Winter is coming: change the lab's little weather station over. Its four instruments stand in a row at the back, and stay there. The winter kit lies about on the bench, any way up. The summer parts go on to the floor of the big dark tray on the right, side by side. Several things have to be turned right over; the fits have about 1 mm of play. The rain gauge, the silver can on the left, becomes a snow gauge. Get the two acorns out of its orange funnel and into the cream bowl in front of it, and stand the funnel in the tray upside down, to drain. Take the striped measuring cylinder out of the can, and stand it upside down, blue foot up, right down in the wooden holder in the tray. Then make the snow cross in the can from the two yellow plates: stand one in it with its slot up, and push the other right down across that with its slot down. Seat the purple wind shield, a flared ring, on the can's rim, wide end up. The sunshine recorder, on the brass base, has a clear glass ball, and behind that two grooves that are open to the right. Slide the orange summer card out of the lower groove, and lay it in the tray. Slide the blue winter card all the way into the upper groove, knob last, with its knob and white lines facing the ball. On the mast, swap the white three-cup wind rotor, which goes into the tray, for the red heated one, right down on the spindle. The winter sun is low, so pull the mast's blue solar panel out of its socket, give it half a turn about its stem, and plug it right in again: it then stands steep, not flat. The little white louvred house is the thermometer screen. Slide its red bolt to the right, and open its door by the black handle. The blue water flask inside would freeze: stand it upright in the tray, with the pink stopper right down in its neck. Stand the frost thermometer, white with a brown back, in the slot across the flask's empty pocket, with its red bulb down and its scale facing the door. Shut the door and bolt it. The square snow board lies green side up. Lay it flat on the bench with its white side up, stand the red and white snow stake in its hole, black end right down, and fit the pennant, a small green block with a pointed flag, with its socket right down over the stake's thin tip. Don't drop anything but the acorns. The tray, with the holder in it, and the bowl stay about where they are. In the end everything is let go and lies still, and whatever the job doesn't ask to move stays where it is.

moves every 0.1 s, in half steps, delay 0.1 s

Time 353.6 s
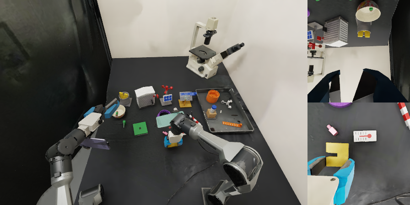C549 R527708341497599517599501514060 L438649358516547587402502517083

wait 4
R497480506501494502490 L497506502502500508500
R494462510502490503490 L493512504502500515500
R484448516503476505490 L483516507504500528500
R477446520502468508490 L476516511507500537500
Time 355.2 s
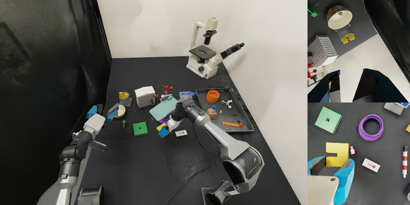C549 R517689351478596519580507560060 L432654363499541591414453520083

R468474536513454507490 L499468523523512549485
R468476536515454506490 L504466523523512549485
R467476539517456506490 L507464521523512549485
R466474542517456506490 L512462521523514549485
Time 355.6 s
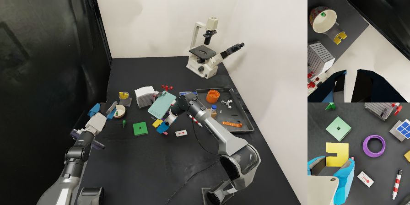C549 R511683357469593519558503581060 L431651366495530595433428519061

R467474543520456507490 L514464522522514547485
R467474543522456506490 L520466523522516547485
R467474543524456507490 L524468523520516548488
R463474545524458507490 L528470521520516548494
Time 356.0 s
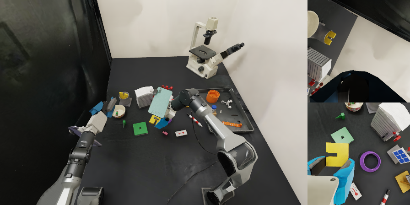C549 R507678363461590521536494593060 L432645369496518598455412514039

R464474550527460508490 L530472522520516548500
R463472553529460507490 L533476523517516548500
R464472554532462508490 L533478523517516548500
R464470554532462508490 L532480521517514548500
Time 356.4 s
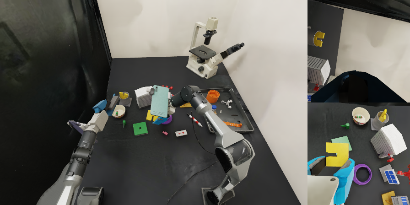C549 R501674368453585522513482598060 L436640372500507600480402507035

R463468557533464507490 L534482520518516549500
R463468557534464508490 L534484520518516549500
R464468559536466507490 L536486519517516548500
R466468558538466506490 L540488519517518548500
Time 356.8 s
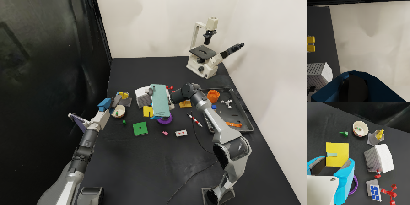C549 R496670374445580524492466594060 L440637374507499600507400498035

R467468560540468505490 L542492518516518546500
R467468560541470507490 L544496517516520546500
R468466561541472507490 L547496515516522546500
R469466563542472506490 L549500514515522544500
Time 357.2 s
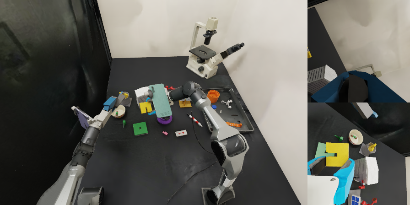C549 R491666381438574527475449582060 L445637377517494598531406488035

R471466564544474505490 L552506512515524544500
R471466564544474505490 L554506511515526544500
R475468562541478505490 L553508509514530542500
R478470560541480505490 L554512507514532542500
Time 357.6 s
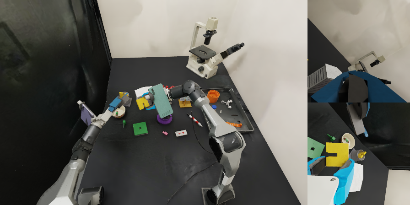C549 R486662388431566531463432564060 L452638379531492595550417477035

R485474552534486504490 L555520504513534541500
R489476547530490504490 L554528502511534540500
R493480541523494504490 L548532501508534535500
R496482539518496504490 L541532500505532529500
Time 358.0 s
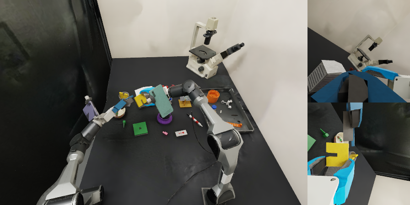C549 R483660392428561533458423549060 L459641380546494588561429464035

R500484532515500503490 L531528499503524521500
R502486529511502503490 L525524500501520518500
R502490524507504505490 L521520504501516513500
R503492521505504504490 L517518506500516512500
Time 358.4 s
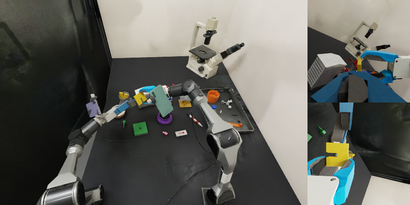C549 R482658395427558535457420541060 L464646380559500580564439453035

R504494520503504505490 L515516506500512509500
R505496518502504503490 L515512506499510507500
R505496518 L516510507500508504500
R505498518 L519508510500508504500
